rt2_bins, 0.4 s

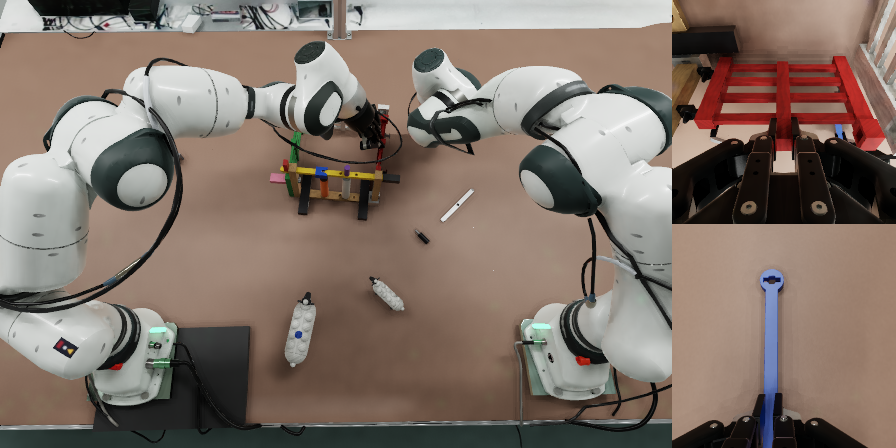R 582 -298 15, 6 -33 -94, -98 -19 0, 11. L 488 -94 121, -6 -49 -87, 99 -14 1, 15. Camera -85 30 1055, 34 0 -94, -1 -100 0

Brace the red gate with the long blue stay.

0 126 127 128 129 129 128 254 128 128 128 128 128 128 255
